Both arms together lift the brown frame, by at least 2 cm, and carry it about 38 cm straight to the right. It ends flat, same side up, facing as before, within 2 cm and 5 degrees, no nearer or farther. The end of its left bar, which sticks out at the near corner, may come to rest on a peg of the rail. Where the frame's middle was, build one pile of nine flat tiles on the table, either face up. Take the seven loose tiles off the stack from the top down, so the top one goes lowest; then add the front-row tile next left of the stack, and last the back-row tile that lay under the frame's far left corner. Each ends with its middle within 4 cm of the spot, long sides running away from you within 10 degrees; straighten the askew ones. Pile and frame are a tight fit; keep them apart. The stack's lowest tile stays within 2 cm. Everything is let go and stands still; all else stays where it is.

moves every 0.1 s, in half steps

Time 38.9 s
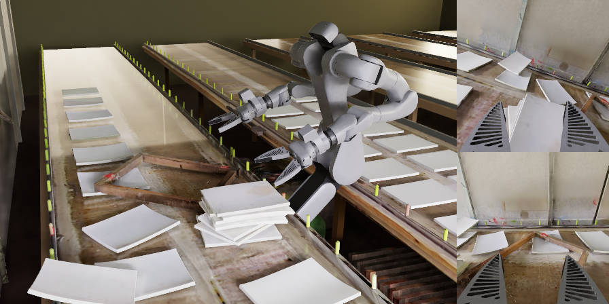C520 R482658760412534467466502594119e642620795 L527662639413537468456469584119e674619708

R492506506501502498471 L490502499499504497461
R483512513501504496471 L479504499500506494461
R464522530503510492488 L448506499500514489481e466598410
R450528540502516488500 L425508495497520484500e424640372
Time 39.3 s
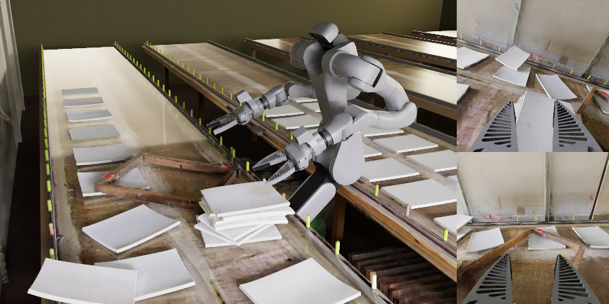C520 R478663764412539472470502595089e637627794 L522666638414545474459472587078e668630698

R441528543502518488500 L403504498494526481500
R438528544502518488500e413594482 L394500495495528479500
R437530546502518488500e402590483 L387500490495530479500e352560238
R436532543504516489500 L388502482492530476500e367488214
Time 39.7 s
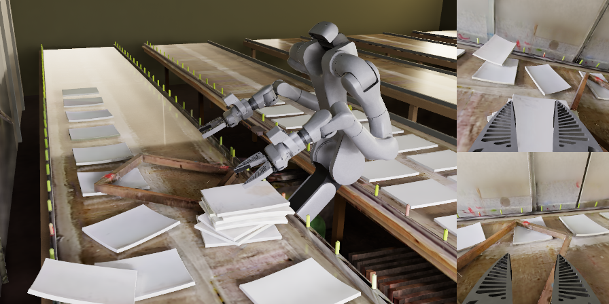C520 R468669772413547483482503598089e623643790 L506668639417553487470476592079e647652672

R437532541504516489500 L386514479490532467500e351438206
R437532541502516488500 L378520472489538460500e320400208
R439536540502518488500 L377520476485540457468e299362226
R440540538500520487500 L382516469482536455468e293334269
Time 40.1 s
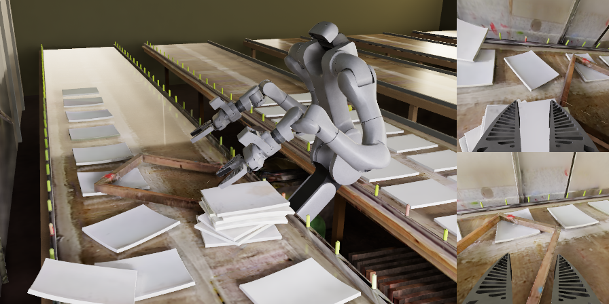C520 R455679782417556495495501600089e600656781 L487675649427568508492480598052e621642632

R446544534498520487477 L400508476480530459486e306332335
R453546530496520486477 L415496494483524469500e328354404
R462552523494520487491 L428486525488520479500
R467556516491520488500e448502461 L437482552493520485500
